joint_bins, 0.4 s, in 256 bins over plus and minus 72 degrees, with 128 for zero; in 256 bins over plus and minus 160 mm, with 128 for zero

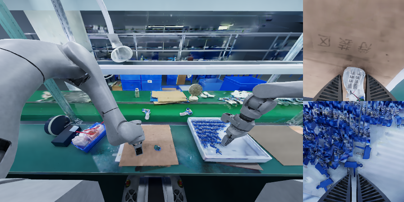R joints 67 -77 -163 -100 97 -63 -1, 223 -468 53, -1 1 -100, 24 -97 -1, 11. L joints -36 14 151 -141 12 65 -43, 281 138 25, 49 13 -86, -31 95 -3, 47. Base. Camera -113 27 617, 84 0 -55, 0 -100 0

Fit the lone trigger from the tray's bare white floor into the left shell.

125 129 128 129 128 131 128 23 128 128 128 128 129 128 127 99 128 128 128
